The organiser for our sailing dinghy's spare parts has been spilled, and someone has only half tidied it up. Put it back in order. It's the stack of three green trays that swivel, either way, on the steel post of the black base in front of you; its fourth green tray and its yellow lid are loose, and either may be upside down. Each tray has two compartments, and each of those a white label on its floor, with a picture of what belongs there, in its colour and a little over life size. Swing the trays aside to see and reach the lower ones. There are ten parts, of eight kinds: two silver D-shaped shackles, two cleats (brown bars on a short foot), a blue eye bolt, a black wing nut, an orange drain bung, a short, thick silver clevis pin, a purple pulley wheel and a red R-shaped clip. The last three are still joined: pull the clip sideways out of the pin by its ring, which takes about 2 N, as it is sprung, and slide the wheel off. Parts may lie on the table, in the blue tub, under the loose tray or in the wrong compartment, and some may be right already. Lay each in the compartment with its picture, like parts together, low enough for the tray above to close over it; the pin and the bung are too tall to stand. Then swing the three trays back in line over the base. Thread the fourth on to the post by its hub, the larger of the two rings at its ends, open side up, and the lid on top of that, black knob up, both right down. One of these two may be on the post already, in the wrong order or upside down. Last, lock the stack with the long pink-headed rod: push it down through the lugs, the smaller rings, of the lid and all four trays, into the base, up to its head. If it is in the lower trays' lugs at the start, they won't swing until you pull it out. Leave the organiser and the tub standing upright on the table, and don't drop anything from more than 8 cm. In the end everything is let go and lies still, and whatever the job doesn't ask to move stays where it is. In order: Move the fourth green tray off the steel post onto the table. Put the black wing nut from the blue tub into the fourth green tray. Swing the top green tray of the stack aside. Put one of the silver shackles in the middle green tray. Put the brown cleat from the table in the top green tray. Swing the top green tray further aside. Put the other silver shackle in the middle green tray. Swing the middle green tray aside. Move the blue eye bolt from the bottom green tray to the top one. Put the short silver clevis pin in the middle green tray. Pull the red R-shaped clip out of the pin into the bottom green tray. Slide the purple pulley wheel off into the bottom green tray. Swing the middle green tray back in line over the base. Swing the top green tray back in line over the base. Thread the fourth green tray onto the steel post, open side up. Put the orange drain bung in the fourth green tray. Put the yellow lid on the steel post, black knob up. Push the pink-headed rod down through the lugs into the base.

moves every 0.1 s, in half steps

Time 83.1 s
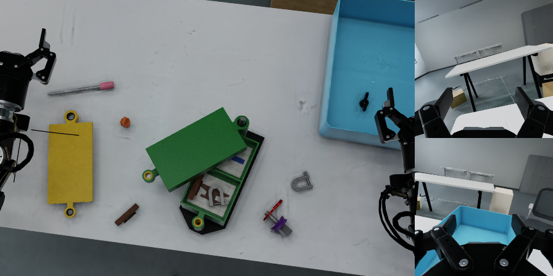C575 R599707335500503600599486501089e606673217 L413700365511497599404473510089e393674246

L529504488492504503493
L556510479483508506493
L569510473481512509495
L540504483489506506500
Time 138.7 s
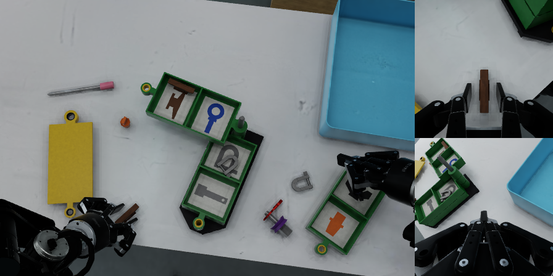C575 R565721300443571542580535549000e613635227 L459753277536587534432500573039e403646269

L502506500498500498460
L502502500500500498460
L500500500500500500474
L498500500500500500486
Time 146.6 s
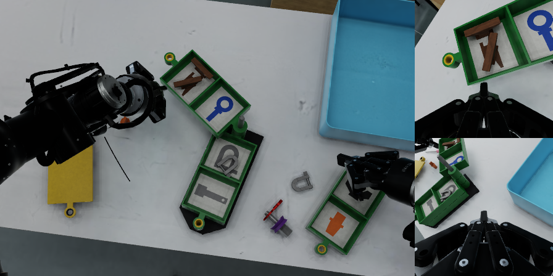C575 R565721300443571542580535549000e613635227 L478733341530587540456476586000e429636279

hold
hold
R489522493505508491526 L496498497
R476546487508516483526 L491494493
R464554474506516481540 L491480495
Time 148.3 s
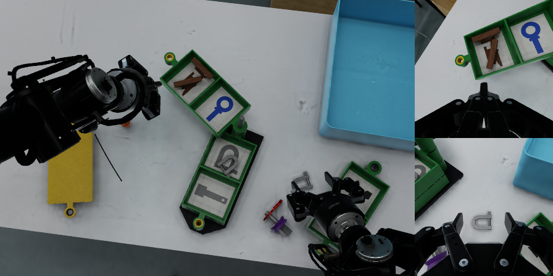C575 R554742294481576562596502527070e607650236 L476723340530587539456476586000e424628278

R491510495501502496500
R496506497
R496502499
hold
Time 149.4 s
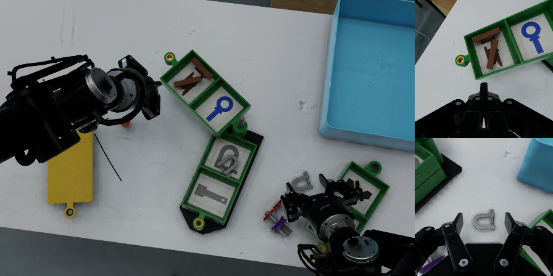C575 R553748294483576562597500526070e604655239 L476723340530587539456476586000e424628278

R499522504
R498518502
R498514502498502500500
R498512502
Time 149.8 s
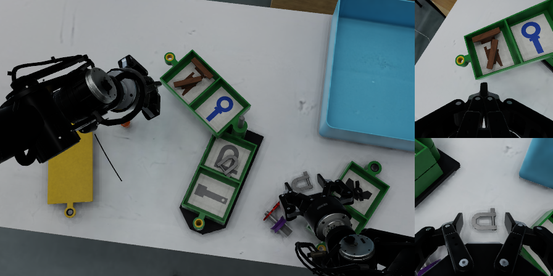C575 R552752295484577562597500525070e603658240 L476723340530587539456476586000e424628278

R498512502
R498514502
R498512502
R498506502500500500460
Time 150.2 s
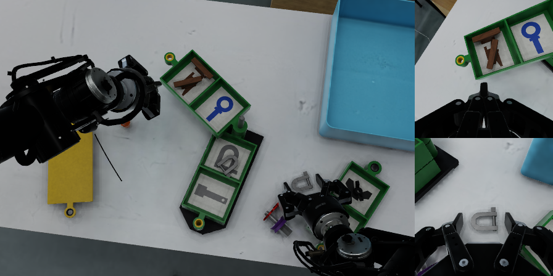C575 R552754295484577562597500525064e602659240 L476723340530587539456476586000e424628278

R498502502500500500460
R498500500500500500460
R500500500500500500460
R500500500500500500460
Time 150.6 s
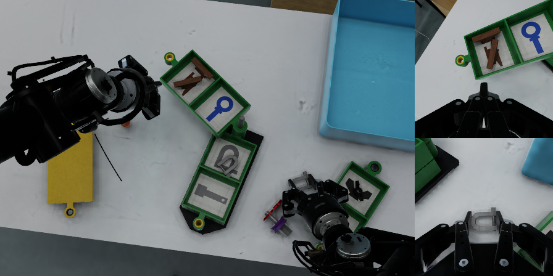C575 R552754295484577562597500525043e602659240 L476723340530587539456476586000e424628278

R500500500500500500460
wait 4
R499462494
R498422486500498500490
R469410506503488506490
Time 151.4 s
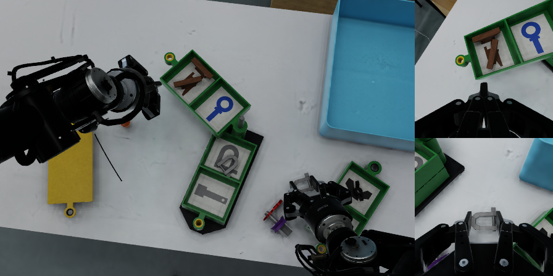C575 R550745293482577561596501527043e604654239 L476723340530587539456476586000e424628278

R442420522503480508490
R435438527503478508490
R437454527505478507490
R439462526503480506490
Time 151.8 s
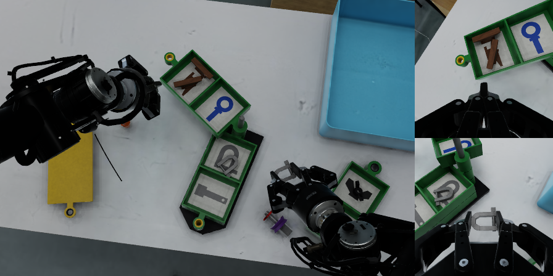C575 R538734298469575558591506541043e604648242 L476723340530587539456476586000e424628278

R437470527503480506490
R433476529505480509490
R435482525505480507490
R433492527505480507490
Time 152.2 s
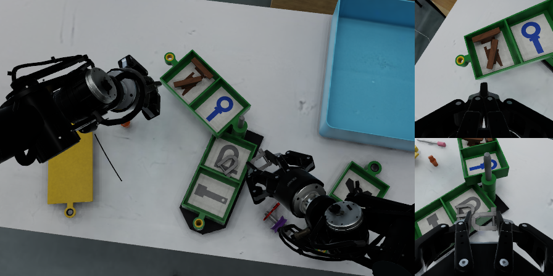C575 R524730302457572555584509554043e599648247 L476723340530587539456476586000e424628278

R429500528505478507490
R433506525505480507490
R462502515503488506490
R474514514503494504490
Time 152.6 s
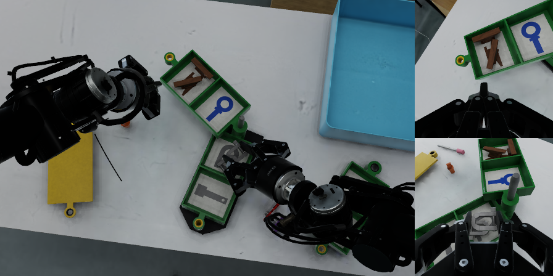C575 R514731307447568551576511563043e594651252 L476723340530587539456476586000e424628278

R474524516502494502490
R471526510500494502490
R477520509
R485520506
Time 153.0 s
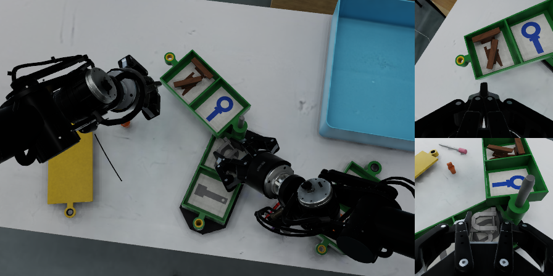C575 R509736309446567550575512566043e589655254 L476723340530587539456476586000e424628278

R489518506
R492516503
R494514503
R494514503
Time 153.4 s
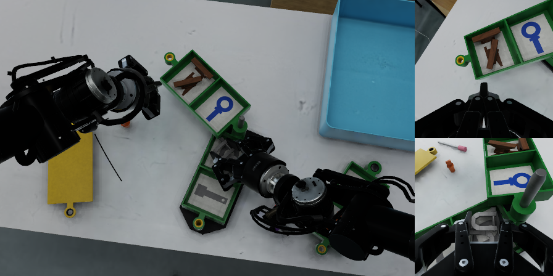C575 R508739310445567550575512566043e587657254 L476723340530587539456476586000e424628278

R494512503
R494512503
R496508503
R498504500500498500514
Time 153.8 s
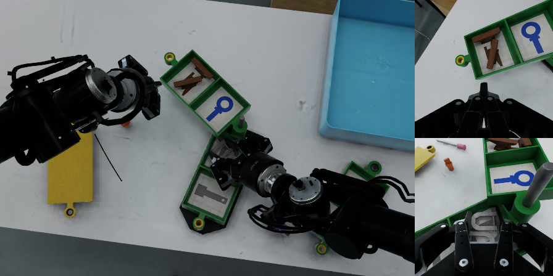C575 R507741310445567550574512566043e586659255 L476723340530587539456476586000e424628278

R500500500500498500509
R500500502500500500507
hold
hold
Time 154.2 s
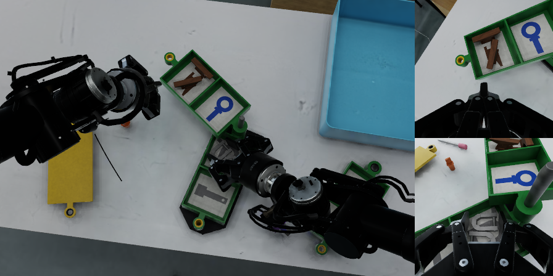C575 R507741310445567549574512566051e586658255 L476723340530587539456476586000e424628278

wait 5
R507462489500498498494
R513428476499496494494
R480442470496488484472
R448476471493482477475
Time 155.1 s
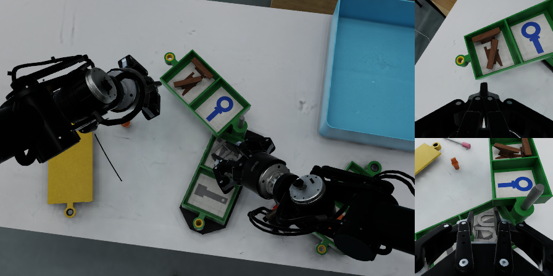C575 R506733306450574545572507569030e587651256 L476723340530587539456476586000e424628278

R423490468491478477465
R421496470491478477477
R449498483496486486491
R453508484496486488500
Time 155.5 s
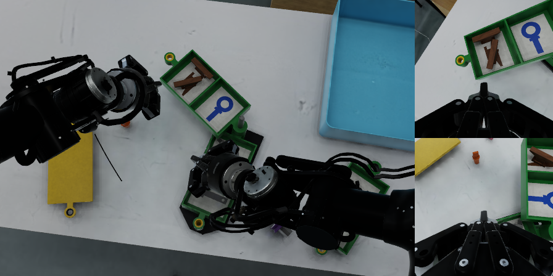C575 R495733302456583535564502577000e574648263 L476723340530587539456476586000e424628278

R451524478491484481500
R457536481492488489500
R480548488498494498500
R513540480
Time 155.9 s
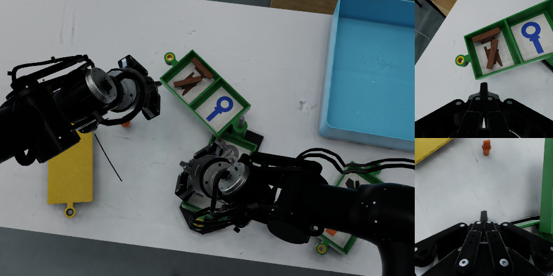C575 R490740299459586530559500581000e567650264 L476723340530587539456476586000e424628278

R528518466
R545506458
R556504452e551484489
R542504464e535486491
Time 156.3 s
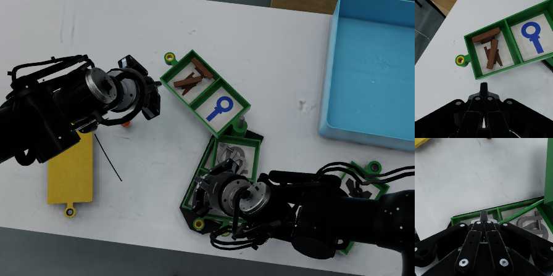C575 R498741292459586530559500581000e574650262 L476723340530587539456476586000e424628278

R545502472
R557500472
R551504477
R552502483
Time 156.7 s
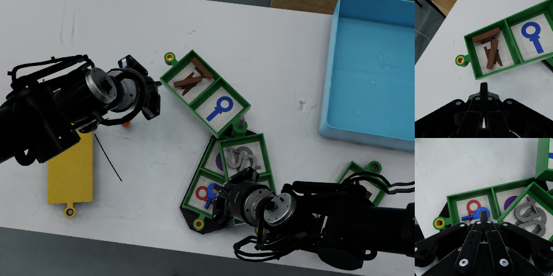C575 R508741288459586530559500581000e582647260 L476723340530587539456476586000e424628278

R560500482
R553502487
R552502495
R563502500
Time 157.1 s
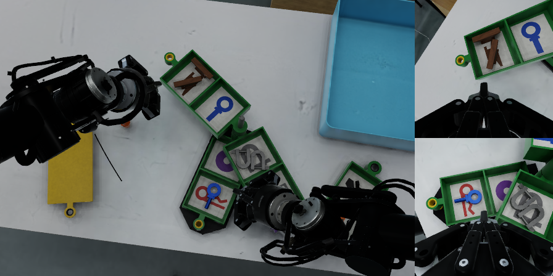C575 R519741287459586529558500581000e590644255 L476723340530587539456476586000e424628278

R553502503
R552500511
R552498515
R553500519
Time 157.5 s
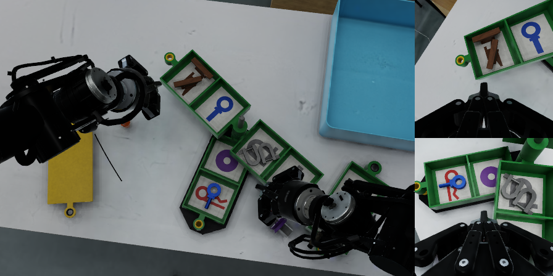C575 R529741289459586529559500581000e596641251 L476723340530587539456476586000e424628278

R539500517
R532500516
R528500514
R522500511
